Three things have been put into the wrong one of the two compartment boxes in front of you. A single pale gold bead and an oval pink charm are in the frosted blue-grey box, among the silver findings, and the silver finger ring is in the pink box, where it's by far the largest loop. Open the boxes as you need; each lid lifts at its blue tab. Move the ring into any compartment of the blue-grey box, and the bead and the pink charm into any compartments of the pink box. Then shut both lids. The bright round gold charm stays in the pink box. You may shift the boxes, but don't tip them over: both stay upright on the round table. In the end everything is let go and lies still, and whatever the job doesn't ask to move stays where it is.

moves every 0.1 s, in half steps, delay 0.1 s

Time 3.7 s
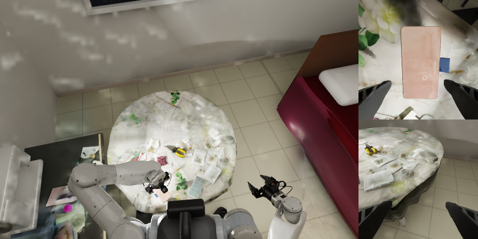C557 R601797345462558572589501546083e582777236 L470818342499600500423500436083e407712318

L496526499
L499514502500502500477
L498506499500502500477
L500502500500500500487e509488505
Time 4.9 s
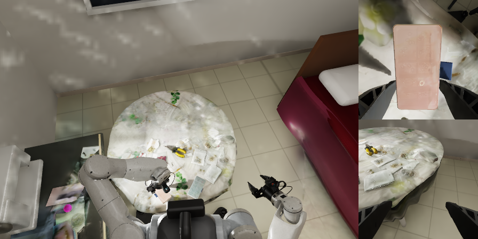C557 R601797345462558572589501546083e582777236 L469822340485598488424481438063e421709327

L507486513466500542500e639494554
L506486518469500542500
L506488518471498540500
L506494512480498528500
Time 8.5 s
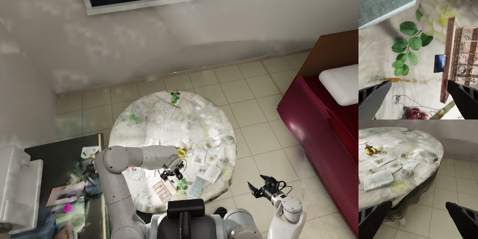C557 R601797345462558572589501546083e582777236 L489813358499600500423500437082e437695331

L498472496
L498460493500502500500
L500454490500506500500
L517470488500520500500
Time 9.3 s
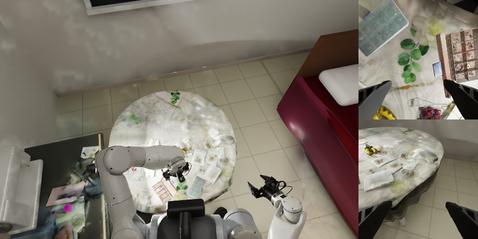C557 R601797345462558572589501546083e582777236 L497806353499600500407499463082e441690329

L577520474500566500500e555524521
L578520472498566499500
L581518472498566499500
L571516478500558500500
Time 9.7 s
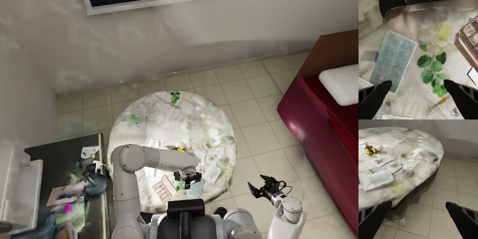C557 R601797345462558572589501546083e582777236 L513810347499600500401499512082e453695333

L563516478500552500500
L542512485498536499500
L529506490498522499500
L512502497501510498500
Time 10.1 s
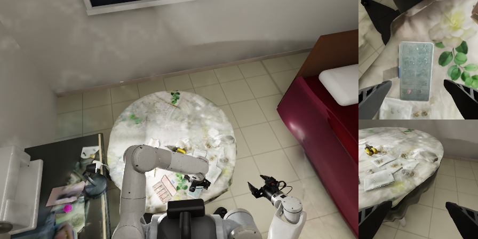C557 R601797345462558572589501546083e582777236 L524813344499600500410499543082e463698335

L505500497
hold
hold
hold
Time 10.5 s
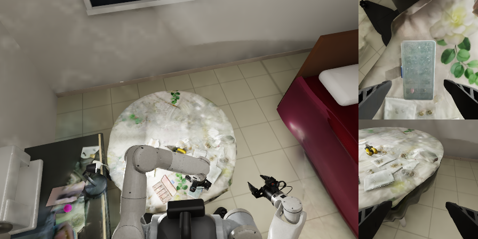C557 R601797345462558572589501546083e582777236 L525813343500600501412500547082e464698335

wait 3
L498516496
L497530495
L496540492
L498542493
L498536496
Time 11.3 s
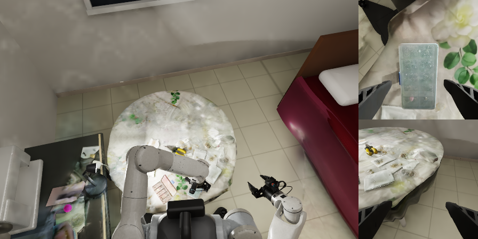C557 R601797345462558572589501546083e582777236 L525818342500600501412500547082e465701335

L500530500
L500516503500500500480
L502504501500500500480e514494496
L502500501500500500489e514490496
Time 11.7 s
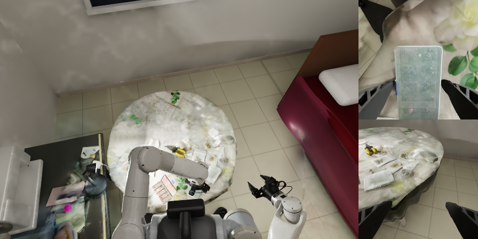C557 R601797345462558572589501546083e582777236 L524824341500600500412500547070e467704336

hold
L499500504
hold
L500496503496500492507
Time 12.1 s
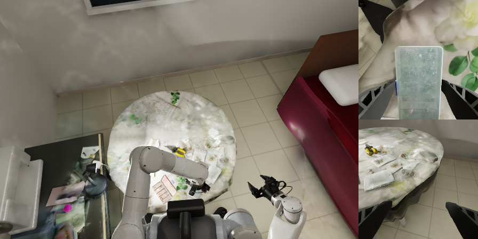C557 R601797345462558572589501546083e582777236 L525824342500600500412500547066e467703336

L500494503493500487500
L494490501486498473500
L497488498478500460500
L490488500474500456500e410512500
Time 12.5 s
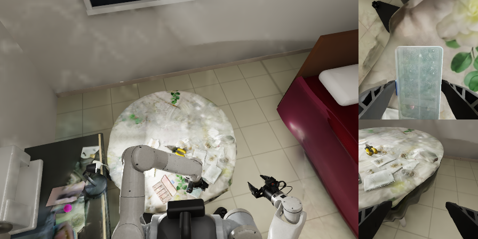C557 R601797345462558572589501546083e582777236 L525822343516598493413518546066e458704337

L491488495473500453500e418522497
L488488503475498455500
L489490504475498455500
L492494504482498468500
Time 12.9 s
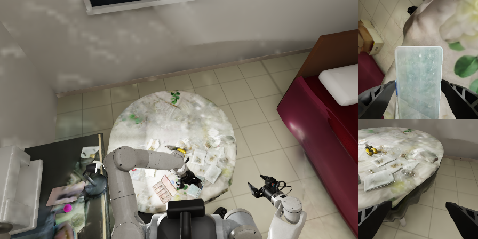C557 R601797345462558572589501546083e582777236 L524819343548584475426554540066e441709336

L492498504488498480500e497508500
L499496502493500489514e520486503
L496500505500500500510
L498494503505500507512
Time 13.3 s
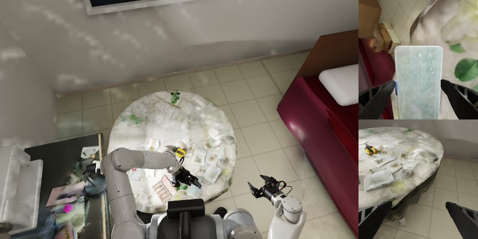C557 R601797345462558572589501546083e582777236 L522818343559575469434567535073e438712336

L493492502507500513506
L504482495515502530500e559426496
L516478490522502546500e593404489
L518486484526504551500
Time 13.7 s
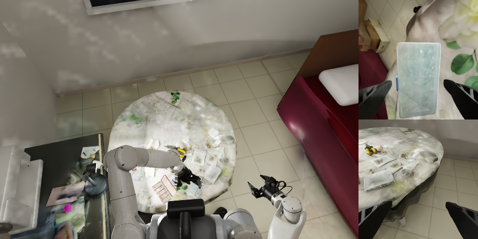C557 R601797345462558572589501546083e582777236 L523816344546586477423551539082e445703335

L514498486526502551500
L507510491526502548500
L502516497525502545500
L492524504516502528500e547518499
